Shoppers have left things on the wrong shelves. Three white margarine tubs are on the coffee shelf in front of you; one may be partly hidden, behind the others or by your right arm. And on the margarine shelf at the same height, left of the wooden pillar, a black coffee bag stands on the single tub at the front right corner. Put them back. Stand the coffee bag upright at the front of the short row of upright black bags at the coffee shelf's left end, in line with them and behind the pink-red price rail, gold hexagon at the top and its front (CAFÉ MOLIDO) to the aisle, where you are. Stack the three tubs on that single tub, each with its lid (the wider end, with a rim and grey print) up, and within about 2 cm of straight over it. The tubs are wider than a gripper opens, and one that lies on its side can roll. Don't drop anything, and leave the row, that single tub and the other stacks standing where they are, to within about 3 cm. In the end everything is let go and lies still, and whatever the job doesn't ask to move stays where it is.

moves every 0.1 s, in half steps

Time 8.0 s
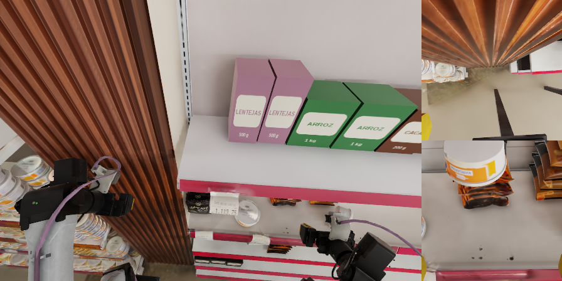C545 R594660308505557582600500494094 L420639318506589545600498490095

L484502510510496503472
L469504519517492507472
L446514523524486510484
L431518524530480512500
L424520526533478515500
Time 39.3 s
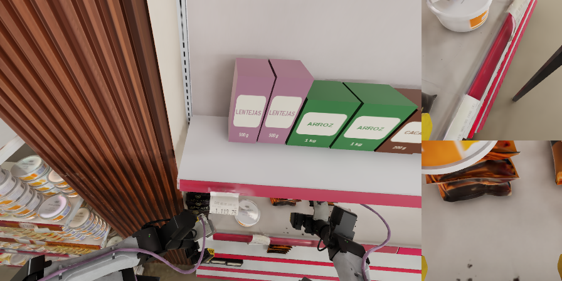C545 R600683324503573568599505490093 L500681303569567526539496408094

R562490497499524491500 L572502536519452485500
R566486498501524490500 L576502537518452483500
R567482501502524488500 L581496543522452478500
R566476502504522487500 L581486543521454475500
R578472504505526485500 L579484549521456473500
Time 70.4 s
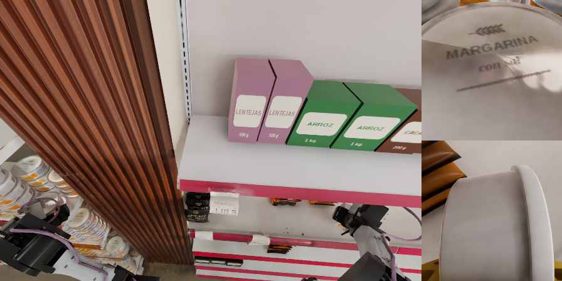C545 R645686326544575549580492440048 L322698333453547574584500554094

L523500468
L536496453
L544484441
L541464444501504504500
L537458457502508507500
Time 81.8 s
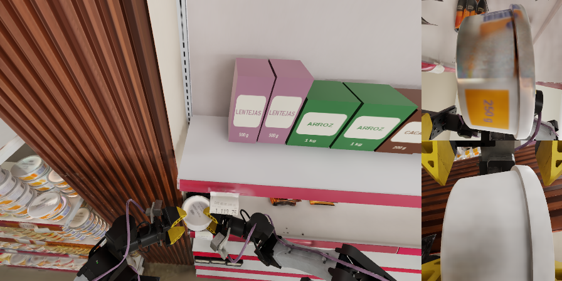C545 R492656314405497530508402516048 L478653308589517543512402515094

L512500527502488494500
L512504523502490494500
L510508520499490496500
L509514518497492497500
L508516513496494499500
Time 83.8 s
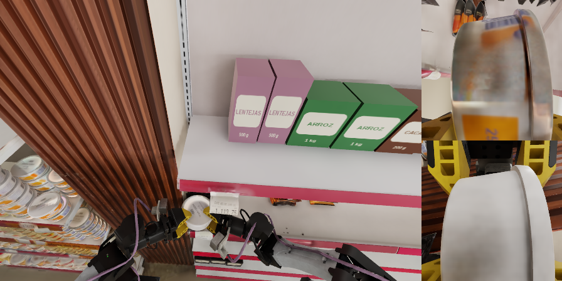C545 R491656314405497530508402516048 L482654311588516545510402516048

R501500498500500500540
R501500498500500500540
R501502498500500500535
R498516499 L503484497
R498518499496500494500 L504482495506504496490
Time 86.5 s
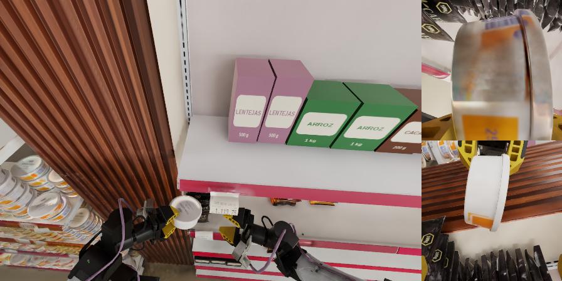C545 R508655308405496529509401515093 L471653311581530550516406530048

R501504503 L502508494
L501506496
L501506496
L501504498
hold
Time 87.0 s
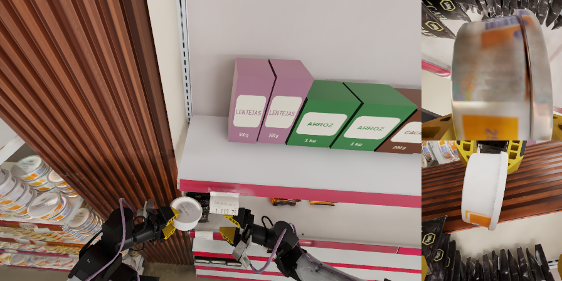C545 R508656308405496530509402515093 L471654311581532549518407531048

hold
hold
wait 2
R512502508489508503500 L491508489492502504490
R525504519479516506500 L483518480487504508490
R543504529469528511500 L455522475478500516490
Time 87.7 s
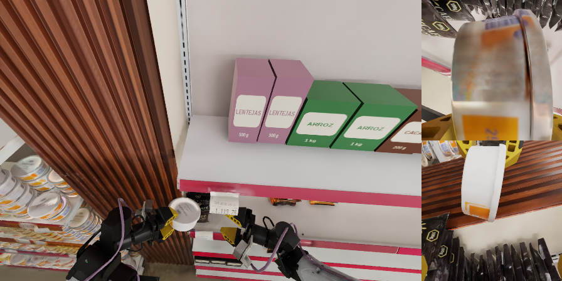C545 R510656309406496533511403520093 L469654310580535548520408534048

R556500535465536516500 L435528473470496522490
R561500539462540519500 L421528470465492524490
R564502542460542521500 L422534462461492523490
R564506542459542523500 L434538458461492517490
R566510542459542523500 L445534457465492512490
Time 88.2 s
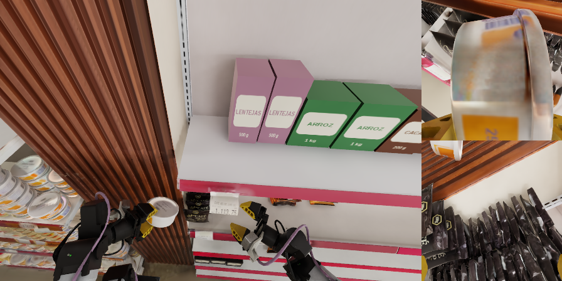C545 R522655315417494555529411535093 L450655312562555556525418552048

R567514540459542524500 L449526463470488507490
R569514541459542524500 L445520474475480505490
R569516539460542525500 L445518482482474505490
R569516539462542528500 L445520487486472506490
R570520537462542528500 L445522489487470506490
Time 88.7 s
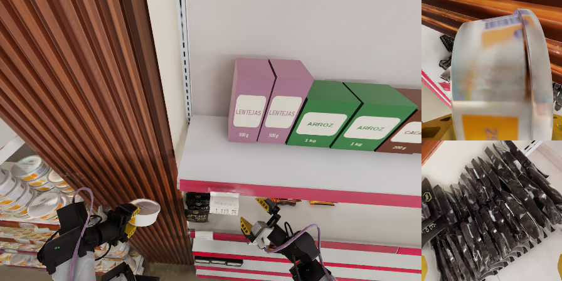C545 R534656321434497575552426543093 L434656313543563564519424562048

R571520535462542528500 L440524489489468507490
R572518532464542528500 L438522491492468506490
R572514530466542529500 L439520489494468504490
R572512530467544529500 L439518489497470503490
R571504529469544530500 L438514491499470504490
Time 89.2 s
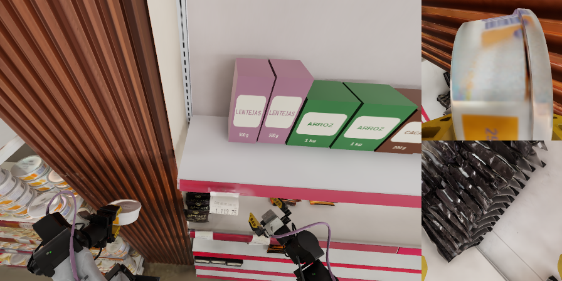C545 R548661326456506589574446540093 L417657313518565573509425565048

R571494527473544531500 L434512489501472503490
R572488525475544532500 L432510491503472503490
R572488523477544532500 L429510492506472502490
R569488520477544532500 L432508495508474502490
R564488516478542529500 L430510496510474501490
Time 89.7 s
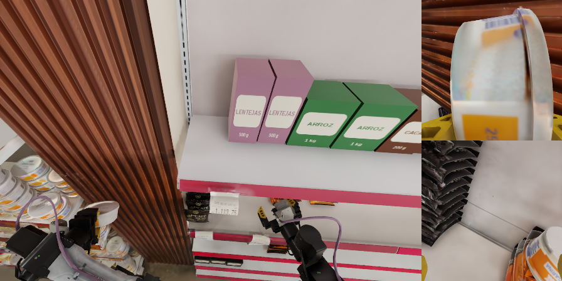C545 R561662331479516596591467526093 L400657311494564577500423564048

R556490514481538525500 L427514499511474499490
R551492512483534522500 L430518501509474497490
R549494512484532522500 L429520506513474494490
R549490512485532520500 L424520507513472494490
R545486510488530519500 L424520509513472494490
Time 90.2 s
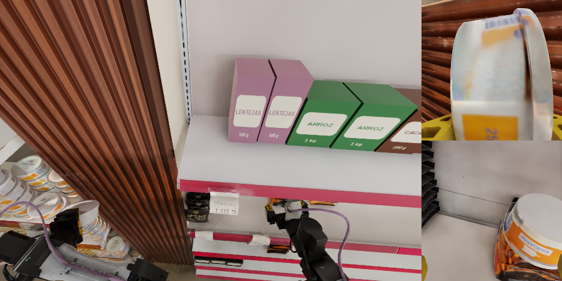C545 R570664333496528596598482509093 L383657311478559578494420559048

R545486510488532519500 L419520512512474495490
R546486508488532519500 L414520512512472495490
R546488508489532520500 L417518511511474497490
R546486508490532518500 L413518514513474498490
R543484510490530518500 L412518518513476500490
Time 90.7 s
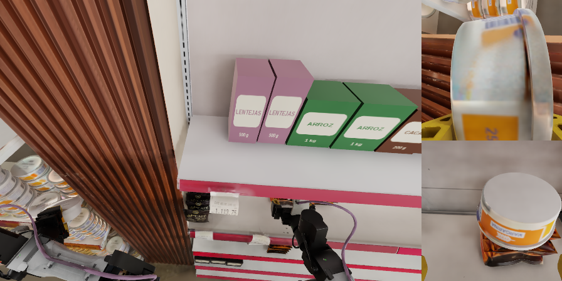C545 R578666334510538592599493492093 L366659313466553578486416552048

R541482511491528516500 L416520519513478500490
R532478510496522511500 L415518523515480500490
R523478507499518508500 L416518527514482502490
R517476507501512504500 L419516529514484502490
R513474506503510503500 L420516533516484503490
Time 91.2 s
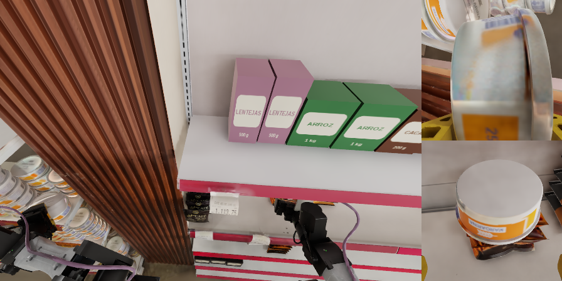C545 R583667335517546587598498481093 L349662318458548577482412544048

R510470507506506500500 L422510534518484504490
R506470506506504500500 L424504534517486506490
R506472506507504498500 L446496525515488507490
R504472506507504498500 L453488523513490506490
R504472508507504498500 L459482524514492509490
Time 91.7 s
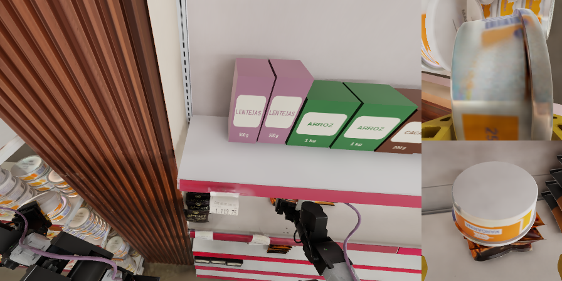C545 R584666335519546587598499479093 L338666322453542578480409537048

R504474506506502500500 L458486526513494506490
R503484505 L464494522511494506490
R499494502 L474492517507494504490
L481492515507494504490
L482492515506496502490
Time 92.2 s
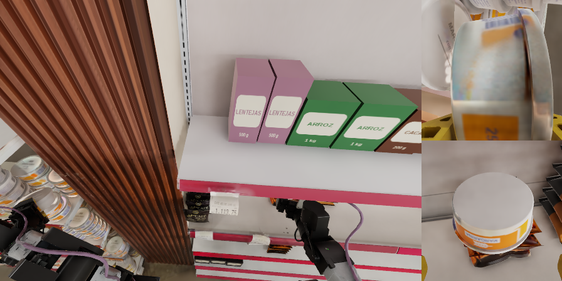C545 R584664336520544588598499478093 L333666325451538579480408533048

L482496515506496502490
L482502515504496499490
L482502515504496499490
L487500513
L491496510
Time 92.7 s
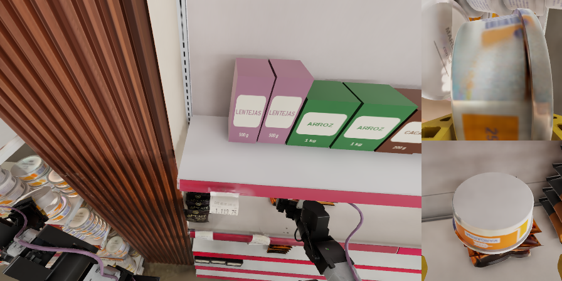C545 R584664336520544588598499478093 L330667327452538579479407532048

L494494506
L496494507
L496494505
L496496505
L496496505
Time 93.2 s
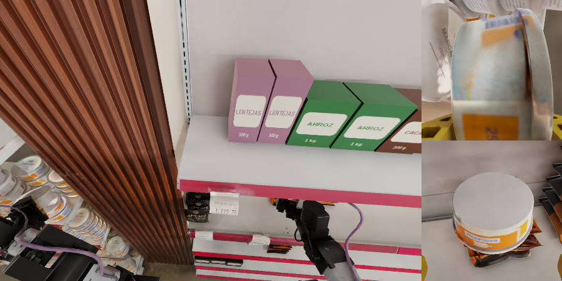C545 R584664336520544588598499478093 L330667328451537579480407531048

L497498503
hold
hold
hold
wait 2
R501504511503500499500 L489504507499500502490
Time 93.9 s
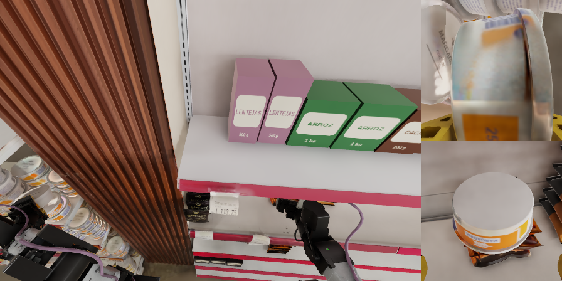C545 R584664336520544588598499478093 L329667328450536579479407530048

R502510520504500499500 L479504514
R506526533 L464520526
R509538538 L459528531
R505544531 L464526526
R503540530 L478520516
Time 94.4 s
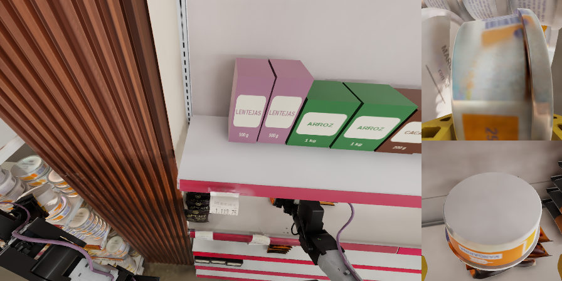C545 R586669342520544587597500477093 L323673333451538578478408531048

R503526528 L487506506
R505522529 L490498505504500506490
R505526523 L492500504
R503522516 L495506503
R503522511499498497500 L499506502
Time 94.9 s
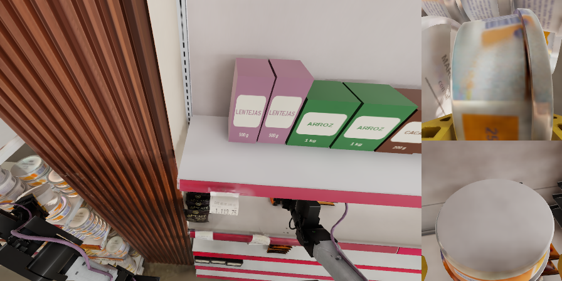C545 R587671348520542589597501477093 L321674334450536579480407530048

R503522509 L501504503
R505524510495500496500 L502506501
R507522511495500496500 L504508501
R505518510495500496500 L504510501499500497490
R504508508 L506510500
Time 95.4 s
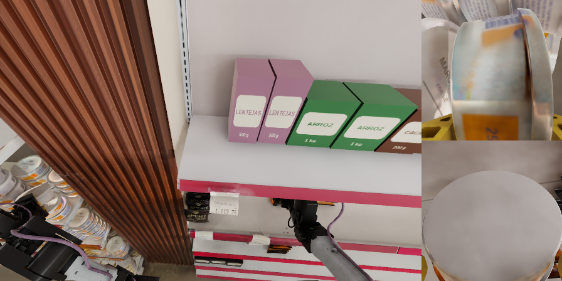C545 R587675350521545587597501476093 L321674334449535579481406529048

R501500504 L506510500
R501496503 L504510499499500497527
R501496503 L505508497499500497527
L505510497499500497525
L507514498497500495500
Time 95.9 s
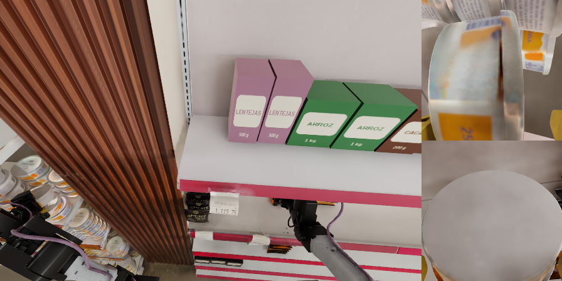C545 R587675350521545587597500477093 L321673334449534579482406529074

L507516498498500493500
L507516498498500493500
L508516496498500493500
L507516498498500493500
L507516498498500493500
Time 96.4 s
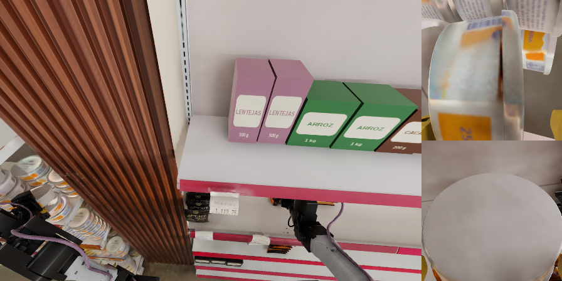C545 R588674350521544587597499477093 L321674334449534579482406529074

L505514497
L504510499
L503504499
hold
hold
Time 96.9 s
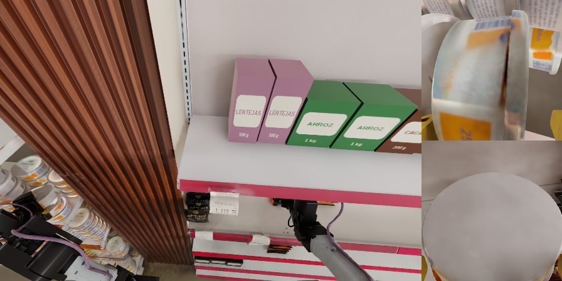C545 R588674350521544587597499477093 L322675334450536579479407530074

hold
hold
R503502505 L503512499491500495500
R503504511 L505524497483500486500
R504504514 L503524497474500483500
R501500515 L501518496466500481500
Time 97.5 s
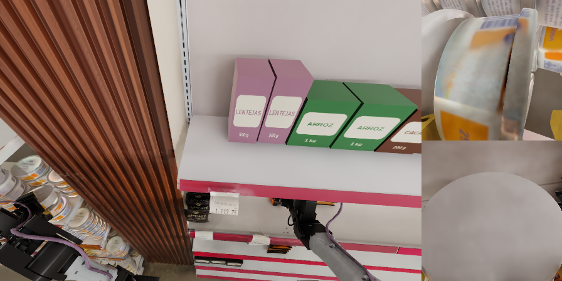C545 R588675352521545587597499477093 L322678334453544576474410535074

R502496513 L511524487459502476500
R502496513 L518526476455504475500
R503496511 L528516459466504483500
R501496509 L533504450476504490500
R500498506 L533492450486504498500
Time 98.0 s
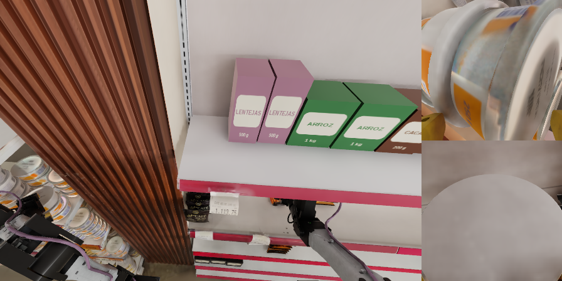C545 R589675354521545587597499477093 L326680331460562568465422551074

R499498504 L522484459491502501500
L522486465494502500500
L522492469
L524494470
L522492471
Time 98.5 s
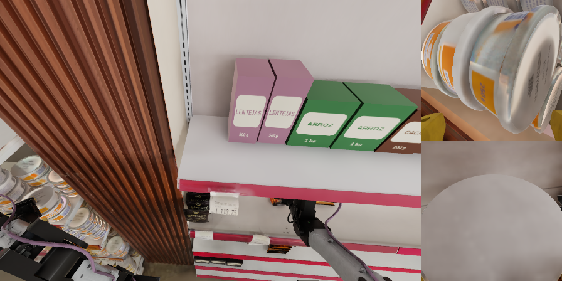C545 R589675354521545587597499477094 L328677325460563566465423553074

L523490476
L519492481
R500498500500498500488 L516490482500502500500
R500498500500500500488 L512488481499500502500
R500498500500500500489 L512488483
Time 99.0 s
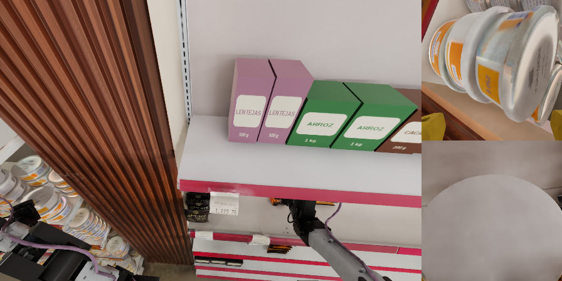C545 R589675354521544587597499477093 L330676323459563566465422553074

R500498500502500501489 L509488486
R500498500500500500489 L507492490
L507496490
L507496492
L507496492
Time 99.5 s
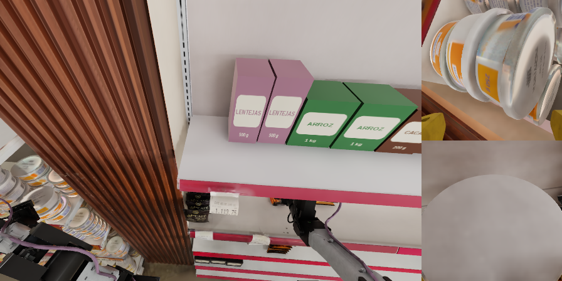C545 R589675354521544587597499477093 L330675322459563566465422553074

L506496494
L506496496
L504500499
hold
hold
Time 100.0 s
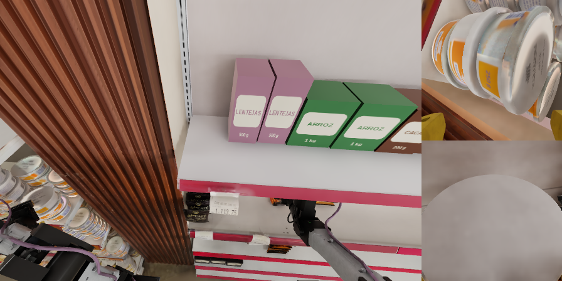C545 R589675354521545587597499477093 L331674321459563566466423553074

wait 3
R501494498498500499490
R500490494496500501490
R499470496
R499450496500500500490
R501444498504500499490
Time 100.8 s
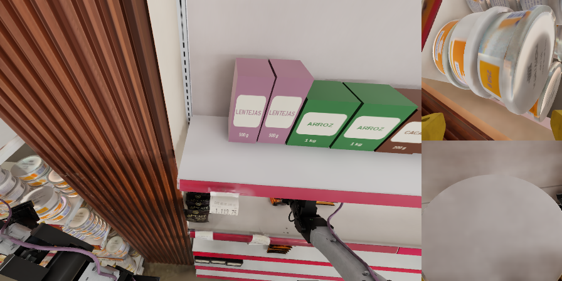C545 R589673354521548585597498477093 L331675321459563566466423553074

R501442503511500499490
R501458504511500499490
R501470503508500501490
R501474503508500501490
R501472503511502499490
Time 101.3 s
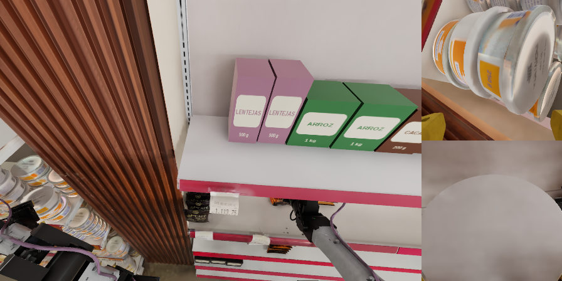C545 R588671354520549585598498478093 L331675321459563566466423553074

R503468505513502500490
R503468505513502500490
R503470505513502500490
R502474507511502499490
R502480507509502499490
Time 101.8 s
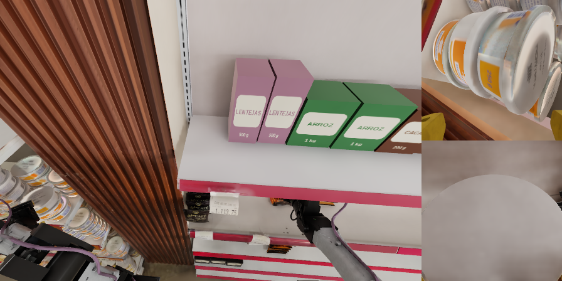C545 R588668354520546586598499478093 L331675321459563566466423553074

R503486505506502500490
R503492503
R501496503
hold
hold
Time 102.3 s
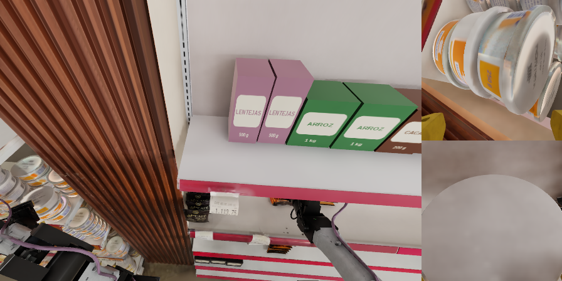C545 R589666354521544587597499477093 L331675321459563566466423553074

hold
hold
hold
L518498502503506499517
L536498505503512499517
L564494510505518497510
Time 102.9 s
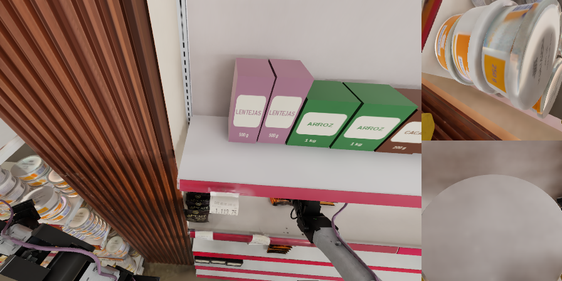C545 R589666354521544587597499477093 L333675321461563567466423553091

L584486512506524500500
L589484512506526500500
L594486515507530498500
L596490516507530498500
L594496514506528496500
